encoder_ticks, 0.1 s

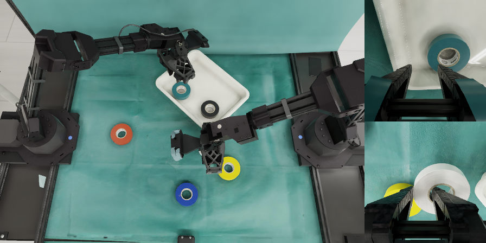R joints 9 18 13 0 62 6, -66 -83 59, 1 -5 -100, 100 6 1, 26. L joints 28 33 -14 0 72 -14, 225 38 65, -2 2 -100, -75 -66 0, 37. Camera -294 13 888, 38 0 -92, 1 -100 1
2150,2252,2192,2046,2755,2117,26,2366,2424,1891,2043,2869,1894,37

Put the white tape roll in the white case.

2150,2238,2178,2043,2766,2114,0,2400,2410,1879,2044,2876,1904,39
